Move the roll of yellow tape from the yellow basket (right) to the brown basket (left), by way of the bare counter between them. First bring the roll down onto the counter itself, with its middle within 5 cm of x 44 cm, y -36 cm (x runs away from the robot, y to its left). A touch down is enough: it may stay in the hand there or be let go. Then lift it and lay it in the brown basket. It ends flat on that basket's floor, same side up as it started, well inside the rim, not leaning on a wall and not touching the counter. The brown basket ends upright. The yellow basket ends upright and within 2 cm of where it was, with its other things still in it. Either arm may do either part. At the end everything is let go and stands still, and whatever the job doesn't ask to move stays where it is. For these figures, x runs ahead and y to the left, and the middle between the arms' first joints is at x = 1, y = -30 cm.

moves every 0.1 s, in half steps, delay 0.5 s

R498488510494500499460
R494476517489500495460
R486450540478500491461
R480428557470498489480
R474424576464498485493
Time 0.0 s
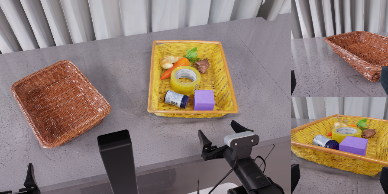C549 R548652354469511594595503531101 L411644320481503598598505519101

R470434583461498484500
R468458583461494484500
R469472579462492485500
R475484562470492487500
R475492562472490487500
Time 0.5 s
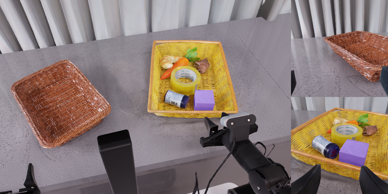C549 R546645361469527591595503531048 L411644320481503598598505519101

R474498566471488485500
R479498555476488488500
R477504554474488488500
R476506558472488487500
R481506547476490488500
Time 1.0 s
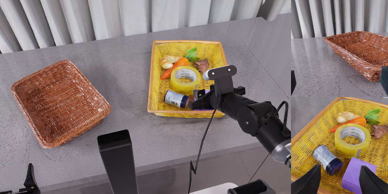C549 R538636378469554578593502535048 L411644320481503598598505519101

R484510541482490490500
R486510534487490493500
R487506530491490494500
R489502522493492496500
R492496515495494497500
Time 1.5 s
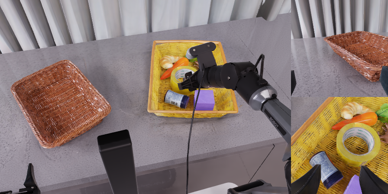C549 R532640393469572563590501543048 L411644320481503598598505519101

R498488501496496499500
R499486498
R499486496500496502500
R499486498
R498484500
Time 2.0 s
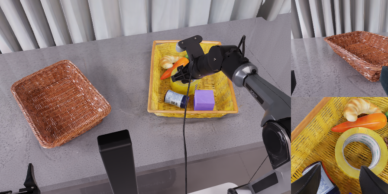C549 R529645402470578555588500547048 L411644320481503598598505519101

R498482501
R498480501503498503500
R500476498
R502474492505498503500
R502470490505498503500
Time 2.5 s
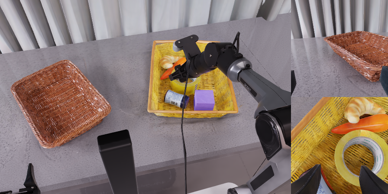C549 R528647404470579553587501549048 L411644320481503598598505519101

R505470489
R505472489
R505472489
R505472489
R505472489
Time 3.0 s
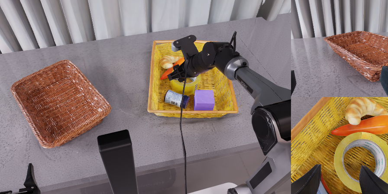C549 R527649406469579552587501550048 L411644320481503598598505519101

R505472489
R503474488
R503478488
R502486490
R502492492
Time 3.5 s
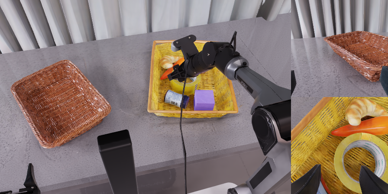C549 R527649406469579552587501550048 L411644320481503598598505519101

R501492494
R499492494
R499492494
R501492494
R499494494
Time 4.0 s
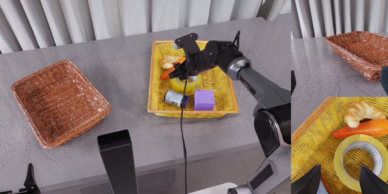C549 R527646406468578554587501550048 L411644320481503598598505519101

R499492494
R499492494
R501492494
R499492494
R501492494
R499492494
R499494494
R499504498
R496514499
R489540510
R486560517
R486558517
R484552515
R482542514
R482538514
R483534510
R486528507
R487522503
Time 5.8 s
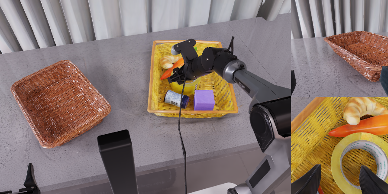C549 R527655409469578554587501549048 L411644320481503598598505519101

R489518504
R489516504
R489516504
R487516503
R489510502
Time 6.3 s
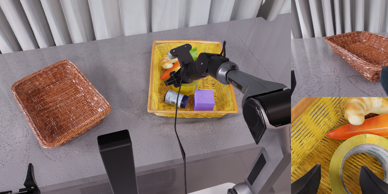C549 R525661412469578554587501549048 L411644320481503598598505519101

R490504498
R493500496
R493498496
R493498496
R493498496
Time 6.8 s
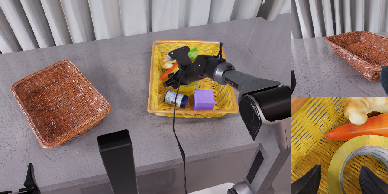C549 R524664413469578554587501549048 L411644320481503598598505519101

R493498496
R493498496
R495498497
R497498497
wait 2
R500500498500500500460
R500498498500500500460
R500500498500500500467
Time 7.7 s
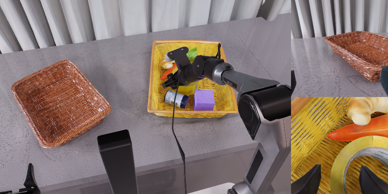C549 R523664413468578554587501550048 L411644320481503598598505519101

R500500498500500500478
R500498498500500500478
R500500498500500500478
R500476498
R500452498
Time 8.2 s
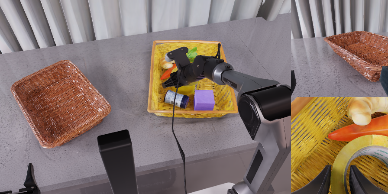C549 R523664413468578554587501550022 L411644320481503598598505519101

R500412498
R501374502
R494348501508496500490
R487340495508490500490
R463374483506482499490
R443410472506476501490
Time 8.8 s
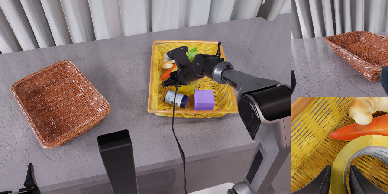C549 R523662412468580551587503549022 L411644320481503598598505519101

R432436467504474501490
R423458468504472501490
R417468468504470501490
R415480470504468501490
R441482480503478503490
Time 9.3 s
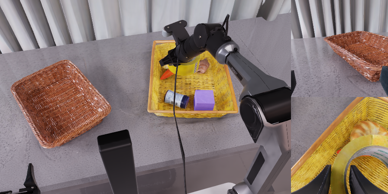C549 R517638412464579549583502556022 L411644320481503598598505519101

R441480480505480503490
R434476476505478503490
R422474473505472503490
R440474477505478503490
R438474475505478505490
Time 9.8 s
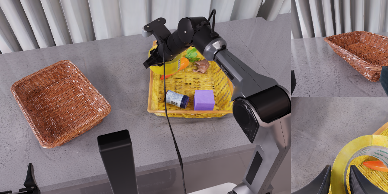C549 R503635406457580542571502571022 L411644320481503598598505519101

R433474472503478505490
R421474469503474505490
R442474474503480505490
R448494475505482505490
R448512475505480505490
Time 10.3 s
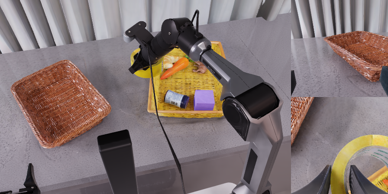C549 R489635402451580534558502581022 L411644320481503598598505519101

R445522479505480505490
R459534484504486507490
R476534490504492507490
R488528497504498507490
R494516501506500508490
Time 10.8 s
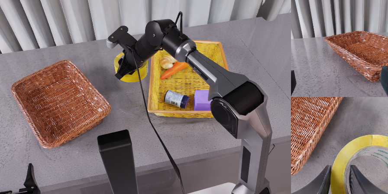C549 R477638397447580526546502589022 L411644320481503598598505519101

R494506501506500508490
R494494501506500508490
R496490501506500508490
R496488501504500507490
R496488501504498507490
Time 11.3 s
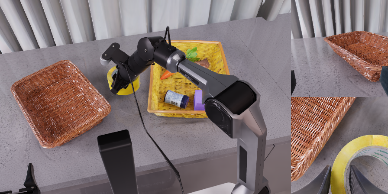C549 R472651395446581522540502591022 L411644320481503598598505519101

R496488501504498507490
R496490501504500507490
R496490499504500507490
R496484499504500507490
R496478501504500507490
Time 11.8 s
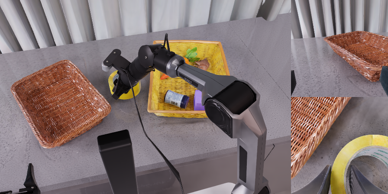C549 R472655395445581523540502591022 L411644320481503598598505519101

R496474501504500507490
R496474501504500507490
R498474500503500507490
R498474500503500507490
R496474499503500507490
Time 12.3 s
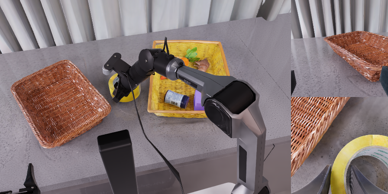C549 R472658395445580522540502592022 L411644320481503598598505519101

R498474500503500505490
R498474500503500505490
R498474500503502507490
R498472500504502507490
R498472500503500505490
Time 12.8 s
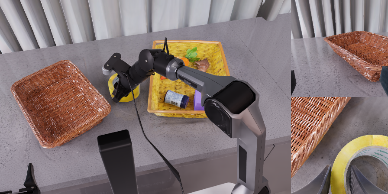C549 R471658395444580522539502592022 L411644320481503598598505519101

R498472500503500507490
R498470500504500507490
R498470500505500505490
R498470500505500505490
R498470500503502507490
R498470501503502507490
R498470501504502507490
R498470500504502507490
R498470500503502505490
R498470500503500505490
R498468500503500507490
R500470500505500505490
R498470500505500505490
R497476497
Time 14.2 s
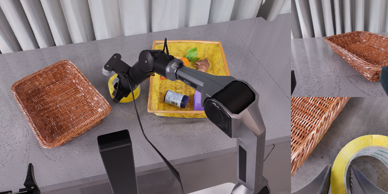C549 R471659395444580522540502592022 L411644320481503598598505519101

R499482498503500503490
R499484498
R497486495501500502490
R497490495502500500490
R497490495
R499492498
R498494500
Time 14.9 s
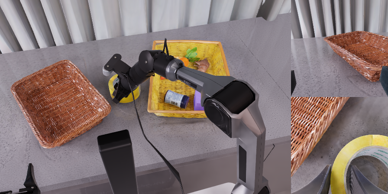C549 R472659395445580522540502592022 L411644320481503598598505519101

R498492501
R498492500
R498490500
R496488499
R496488501503500505490
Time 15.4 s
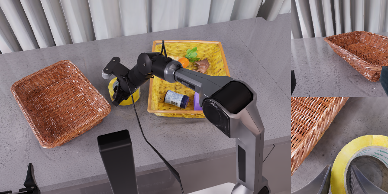C549 R472662394446582521540502592022 L411644320481503598598505519101

R496490501
R496492499
R497496497
R497502495
R499504494
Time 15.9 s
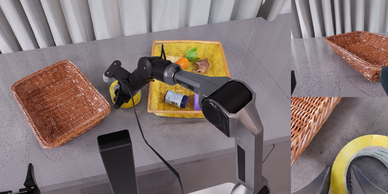C549 R472665394447582522540502592022 L411644320481503598598505519101

R500506492
R502510490
R502514490
R503516488
R505520489
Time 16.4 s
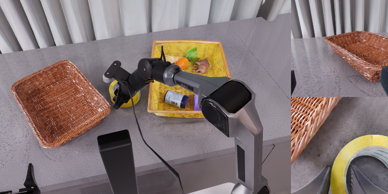C549 R471665395445580524540500592022 L411644320481503598598505519101

R505522487
R500500500500500500490
hold
hold
hold
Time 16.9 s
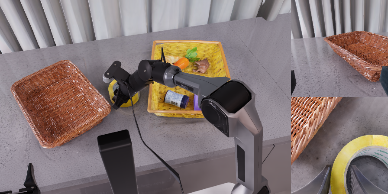C549 R470666396444579525541500591022 L411644320481503598598505519101

R500502498500500500517 L500500500500500500460
R500502498500500500517 L500500500500500500460
R500502498498500500513 L500500500500500500461
R503498497 L500500500500500500481
R501494496 L500500500500500500493
R501492496
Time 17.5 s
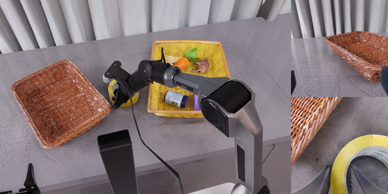C549 R470666396443578526541500591023 L411644320481503598598505519094

R501492496
R501492496
R503476495 L500488516494502499500
R505460495 L500476533488502497500
R508436494 L507462557484508496500
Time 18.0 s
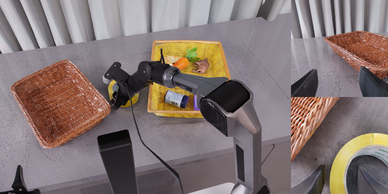C549 R470667396444579525541500591037 L411644320481503598598505519048

R510414494 L514442571486512497500
R512404493 L520438581486514497500
R510426494 L514450561492510498500
R518430494501504502500 L523458561490512498500
R526428494501506502500 L531464567486514499500
R532416493501508502500 L539462579482518498500
R530428497501508502500 L531468561488514499500
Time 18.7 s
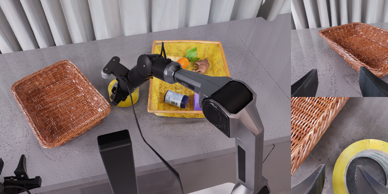C549 R470658395444579524540500592037 L413641330486518597599504513048

R544440496501514504500 L536474558486514499500
R561450494501518504500 L545476562484516498500
R576452493501522504500 L553472570482518498500
R559466495500518502500 L539474552488514499500
R565480495500520502500 L544476549488516499500
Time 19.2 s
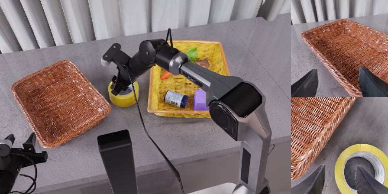C549 R473645394445579526542499591037 L418637343496531595600504503048

R576494491500522502500 L554474552486518499500
R588498492501526504500 L562474558484522500500
R591494497503530505500 L567474557482524500500
R591494499505532505500 L570474553483526502500
R591496499503532505500 L573474548483526502500
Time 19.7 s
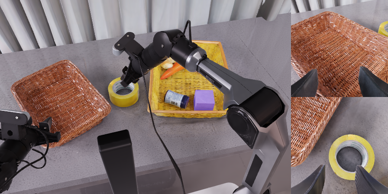C549 R484636392446578533551499586037 L426637355505545589600504492048

R591498499503532505500 L576474545483526502500
R590500501503534505500 L579474541483526502500
R586502502503534503500 L578474537483524502500
R582504503503534503500 L581472531483524502500
R582506503503534503500 L581470530483524504500
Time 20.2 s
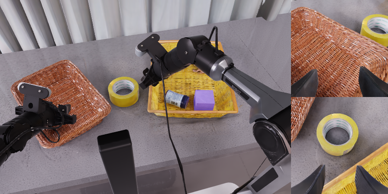C549 R502636389452577542566500575037 L439638368518559579597503476048

R579506504503532503500 L580470525483524504500
R577506506504532501500 L579470523484524507500
R573506505502532500500 L579470521484524507500
R573508505502532500500 L580466519484524507500
R558508508502526500500 L576466516491522504500
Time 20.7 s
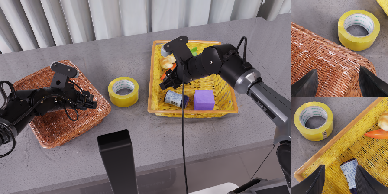C549 R519634386461575553580500559037 L454640378527572564592501460048

R541510510500518500500 L567462512498518501500
R528510513500512498500 L558458508502516499500
R524512512500510498500 L547452503505514497500
R520512511500508498500 L536444496505512495500
R516512512500508498500 L526438488508510494500
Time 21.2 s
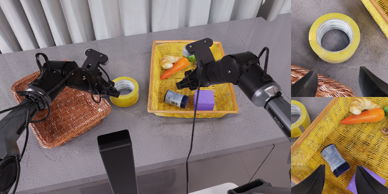C549 R533634384471574561591501542037 L471645388531582548584500446048

R511510515500506498500 L522436487508508494500
R508512516 L520434486508506494500
R507510516 L521432489508506494500
R507510516 L520434486506506493500
R507510516 L518432486506504493500
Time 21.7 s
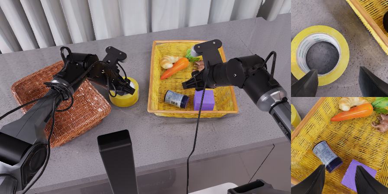C549 R536634383473573562593501538037 L479649393533584543580500440048

R507510516 L516432485508504494500
R507510516 L514428485508504492500
R505510514 L510426482508504492500
R504512511 L507424479508504492500
R503510507 L506422477508504492500
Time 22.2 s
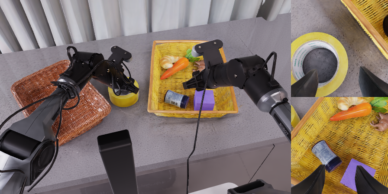C549 R537634383474574563593501537037 L482651396533584542579500439048

R501508504 L506420475508502492500
R501508504 L506420475508502492500
R501508504 L506420475508502492500
R501508504 L506420475508504492500
R499508504 L506420475508504492500
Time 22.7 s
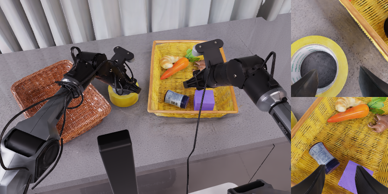C549 R538634384475573564593501536037 L484653397533584542579500438048

R499508504 L505424479508504494500
R499506504 L505424481508502492500
R499506504 L505426481508502492500
R499506504 L503432480508502494500
R499506504 L503432480508502494500
R499506504 L505432481508502494500
R499506504 L503430480508502494500
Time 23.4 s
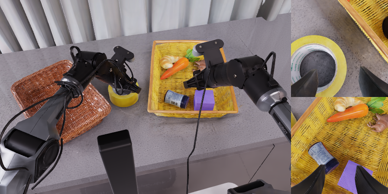C549 R538634385475573564593501536037 L484652397534584542578499438048

R499502504 L505430481508502494500
L503432480508502494500
L503434480508502494500
L503436480508502494500
L503436480508502494500
L503434480508502494500
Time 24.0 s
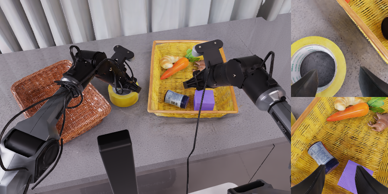C549 R538635385475574563593501536037 L484651396534584542578500438048

L503434480508502494500
L502434482508502494500
L502434482508502494500
L503434480508502494500
L503434480508502494500
L503434480508502494500
L502434482508502494500
L504450482508502494500
L504472484508502494500
L510496492508502494500
L515506499508502494500
L516502502507502496500
L516498504507502496500
L514498503505502495500
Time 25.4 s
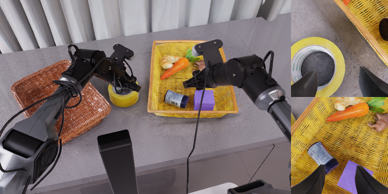C549 R538635385476574563593501536037 L484650396534584542578500438048

L510494500
L508490500
L510486500
L510486500
L512486501
